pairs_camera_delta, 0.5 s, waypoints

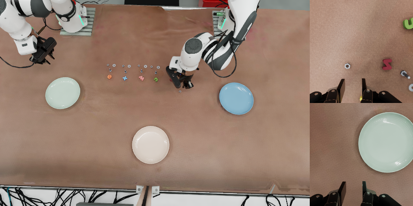R -553 -228 973, 0 32 95, -49 83 -28, 32. L 161 -111 1063, 0 34 94, -45 -84 30, 33. Camera 1033, 1 -31 -95

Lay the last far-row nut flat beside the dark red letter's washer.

R: grip=-1 | L: position x=-10 y=+28 z=+11 rotation rx=+1.3 ry=-0.1 rz=+1.0 grip=-1
